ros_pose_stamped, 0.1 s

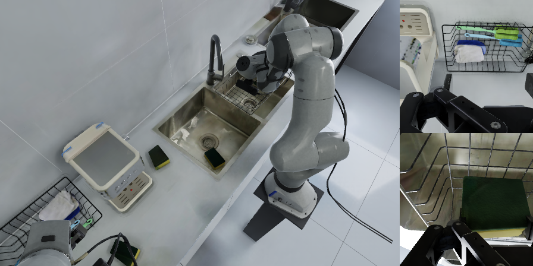R 404 -787 180, -7 -64 -77, 100 -3 -7, 64. L 349 368 564, 47 2 -88, -1 100 1, 88. Camera 36 207 1236, 33 -40 -85, -77 -64 0
right_pose: {position: {x: 0.4037, y: -0.7870, z: 0.1800}, orientation: {x: 0.666, y: 0.663, z: -0.265, w: 0.215}}
right_gripper: {position: 0.0637}
left_pose: {position: {x: 0.3486, y: 0.3680, z: 0.5642}, orientation: {x: -0.003, y: 0.970, z: 0.007, w: 0.245}}
left_gripper: {position: 0.0876}

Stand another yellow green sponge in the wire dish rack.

right_pose: {position: {x: 0.4055, y: -0.7888, z: 0.1520}, orientation: {x: 0.665, y: 0.663, z: -0.266, w: 0.218}}
right_gripper: {position: 0.0241}
